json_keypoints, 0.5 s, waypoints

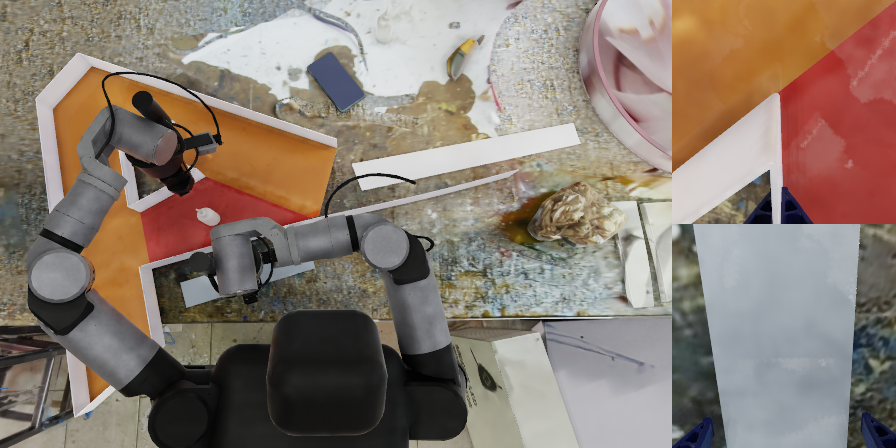R 231 151 15, 0 0 -100, -96 -28 0, 72. L 448 295 57, 1 -6 -100, -87 -48 2, 3. Camera 155 -15 1068, 18 -4 -98, -1 -100 4
{"right": {"points": [230.4, 150.7, 135.2, 274.7, 163.9, 15.3, 186.4, 137.7, 15.1]}, "left": {"points": [447.0, 303.0, 176.6, 438.1, 290.0, 57.1, 457.9, 301.0, 56.6]}}

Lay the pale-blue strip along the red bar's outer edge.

{"right": {"points": [201.9, 132.6, 162.3, 246.6, 146.0, 42.3, 157.5, 119.5, 42.2]}, "left": {"points": [447.0, 303.0, 176.6, 439.3, 290.5, 57.1, 456.8, 300.2, 56.6]}}
